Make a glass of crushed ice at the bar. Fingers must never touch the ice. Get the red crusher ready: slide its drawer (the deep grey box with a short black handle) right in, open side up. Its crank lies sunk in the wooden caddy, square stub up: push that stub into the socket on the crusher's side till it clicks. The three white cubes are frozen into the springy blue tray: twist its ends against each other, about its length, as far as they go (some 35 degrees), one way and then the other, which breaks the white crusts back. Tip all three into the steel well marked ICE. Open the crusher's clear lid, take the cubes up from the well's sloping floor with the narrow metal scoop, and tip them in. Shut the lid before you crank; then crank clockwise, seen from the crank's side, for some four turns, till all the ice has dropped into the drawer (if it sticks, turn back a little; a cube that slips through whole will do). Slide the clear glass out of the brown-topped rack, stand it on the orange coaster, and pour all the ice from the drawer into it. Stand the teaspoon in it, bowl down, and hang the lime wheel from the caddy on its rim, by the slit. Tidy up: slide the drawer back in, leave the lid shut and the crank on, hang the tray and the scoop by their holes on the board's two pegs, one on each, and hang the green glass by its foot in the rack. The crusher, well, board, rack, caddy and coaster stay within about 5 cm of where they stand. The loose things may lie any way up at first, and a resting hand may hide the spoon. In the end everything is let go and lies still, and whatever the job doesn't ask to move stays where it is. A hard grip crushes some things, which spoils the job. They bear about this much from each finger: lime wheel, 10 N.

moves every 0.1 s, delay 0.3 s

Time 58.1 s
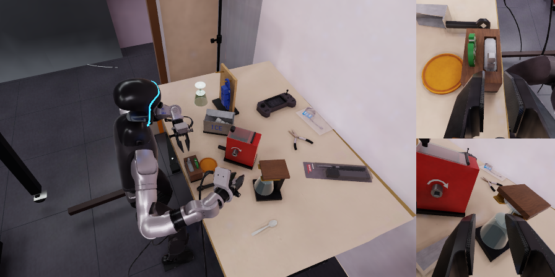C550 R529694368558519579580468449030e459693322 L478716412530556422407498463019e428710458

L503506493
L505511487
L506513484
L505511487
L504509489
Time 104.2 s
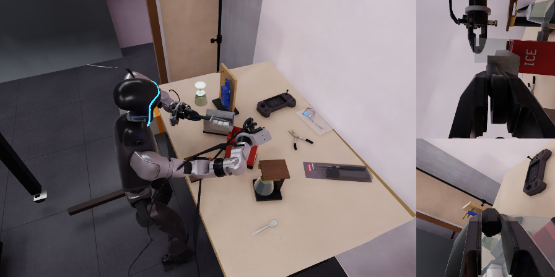C550 R541678419531503595544588483018e494690373 L492692437579485441511599490015e421671474

L500492498498501497490
L500494499
L500496500
hold
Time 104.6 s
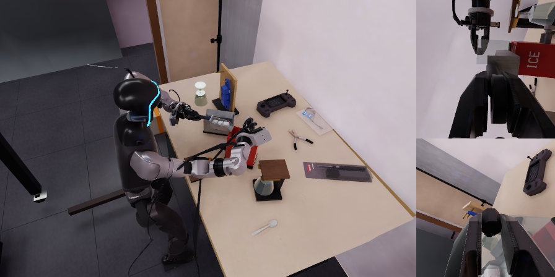C550 R541678419531503595544588483018e494690373 L492690437579483441512599488015e421671474

hold
hold
hold
L504497499504500506490
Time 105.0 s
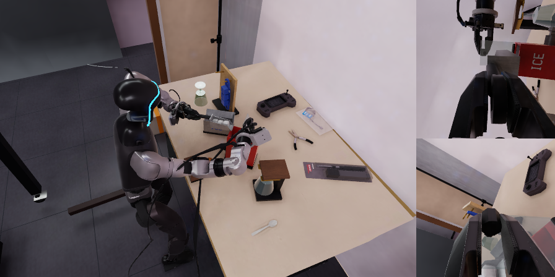C550 R541678419531503595544588483018e494690373 L492689436578482441513598488015e421669474

L507494498506500512490
L508492497508500516490
L508492496507501518490
L508491496506501517490
L508489496505500516490
L509488497505499515490
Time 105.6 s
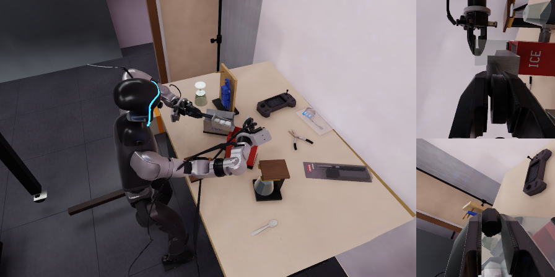C550 R541678419531503595544588483018e494690373 L495686436579502439496600498015e420666474

L509487497505499515490
L509487497505500515490
L509487498505499515490
L510486500505498515490
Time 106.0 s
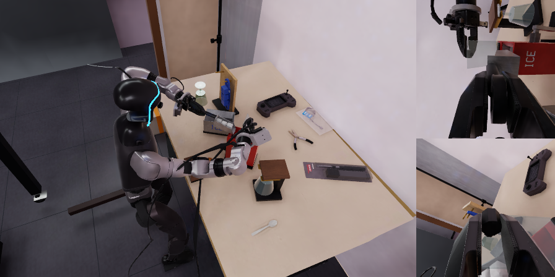C550 R541678419531503595544588483018e494690373 L497681434577518439481598504015e421663473

L510486500505498515490
L511486500505498515490
L511487501505498515490
L508492504503498510490
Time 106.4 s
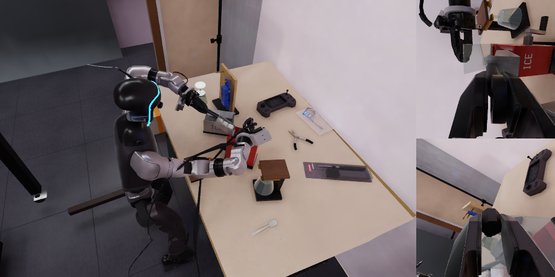C550 R541678419531503595544588483018e494690373 L500676431572535440465593511015e426663474

L504497506501497506490
L501500505501498502490
L501499502
L501499502
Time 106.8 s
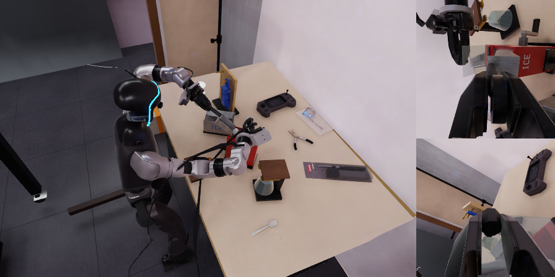C550 R541678419531503595544588483018e494690373 L503673431567546443453587515015e432663474

L501499502
L501499502
hold
hold
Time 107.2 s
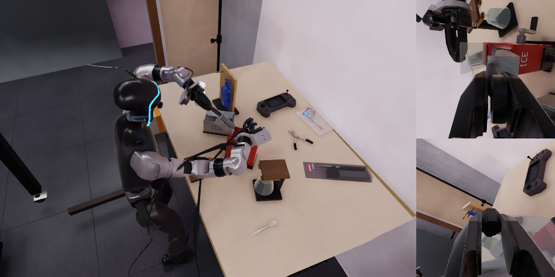C550 R541678419531503595544588483018e494690373 L503673432568547443452587515015e432662474

hold
R492503503496500490500 L491491507
R485506506492500480500 L482481515
R481509507488501472500 L475474519
R481511507487501470500 L473473518
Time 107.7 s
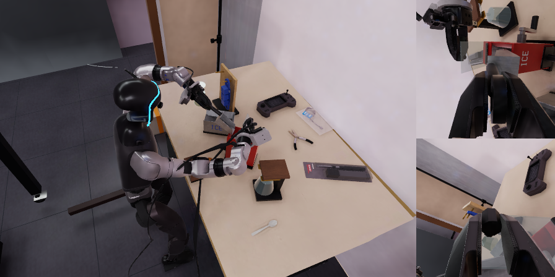C550 R541678419531502595546587483019e493692372 L503672433568547444453587516015e430662473

R482513507487502470500 L482483511
R483514507487502470500 L492492503
R486516505487502469500e487517477 L498498499
R487517505487502469500e487514476
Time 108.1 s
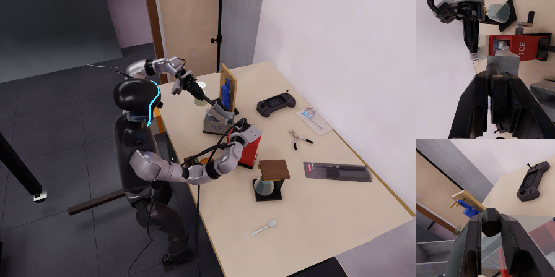C550 R533683422532504595574561473018e489701368 L494664440568547444453587516015e424659473

R489518505488502469500
R491519504488502469500
R493519502489501469500
R495519501489501468500
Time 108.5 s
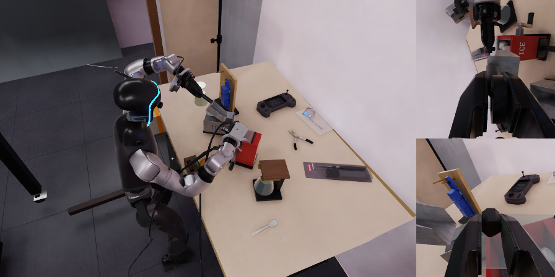C550 R529690424534507594590528466018e484706361 L494663439568547444453587516015e423659473

R497511500493501478500
R500503500497502488500
R501499499499501496500
R501499498
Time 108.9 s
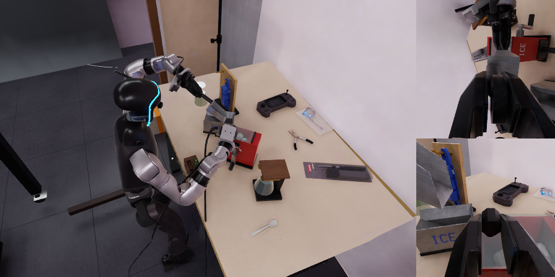C550 R527695425536506593593498464018e481708357 L494663439568547443453587516015e423659473

R501499498
R501499498
R501499498
R501499498
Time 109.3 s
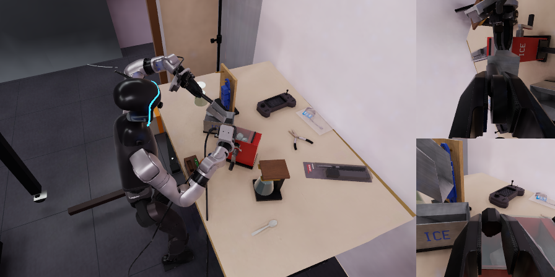C550 R527695425536506593593496464018e481709356 L494663439568547443453587515015e423659473

R501499498500501498518
R501499498500501498518
R502499497500502498511
R506498494500504498500
R506498494500504498500
R506500495500503499500
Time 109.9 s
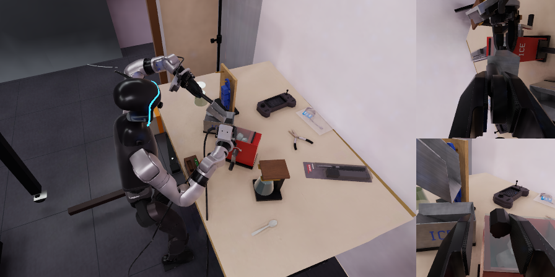C550 R525696426533506594594496467036e480709356 L494663439568547443453587515015e423659473

R504501496
R497500484
R491500471
R484488462499493499513 L500498490509510498490
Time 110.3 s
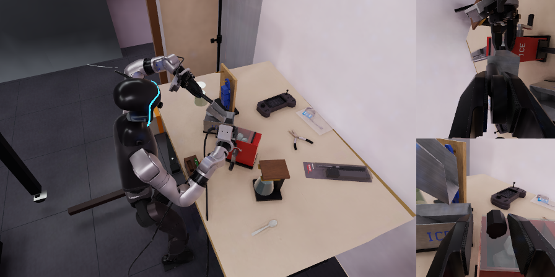C550 R526695425536505593593494464036e479709354 L494663439568547443453587515015e423659473

R480475462501486498513 L500496480519520496490
R476464465504481494507 L501501474526526491490
R471459468508479490500 L501509477527526487490
R467462475508478481512 L495521477526527487490
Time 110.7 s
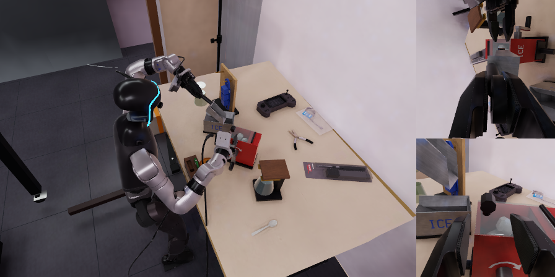C550 R522691412529507596596491472048e477708346 L494663434559552439459585533015e429660473

R465469480507479473512 L489526474526528486490
R469488490500480469507 L487529474526529485490
R476505496494483467500 L488531473525530484490
R488524505483483473500 L494520484516519489490
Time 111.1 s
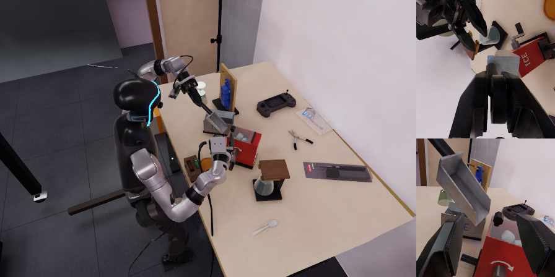C550 R513680404505495600596474494059e477704340 L492669427548562438483576563015e438661472

R496534512475483479500 L498509494508509494490
R502528509480489489500 L500501499503502497490
R502518503489496497500
R501508499497499501500
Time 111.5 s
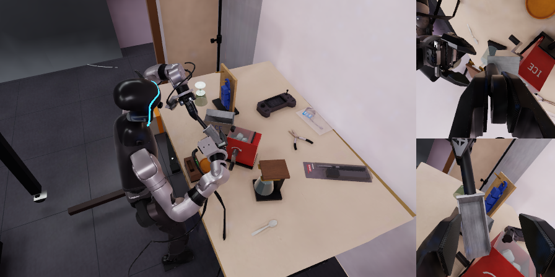C550 R507683406483512598579443520059e478703341 L489677420541569440510562578015e442662472

R501502499
R501501499
R502501499
hold
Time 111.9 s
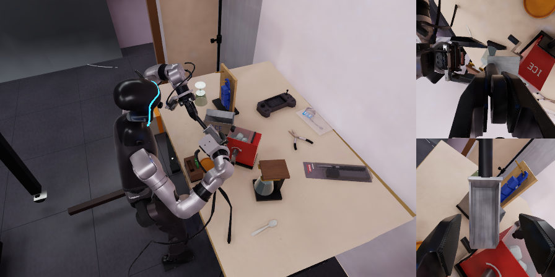C550 R507687407480521596576442529059e482701342 L489677420541569440511561579015e442662472

hold
hold
hold
R497503508501499501500
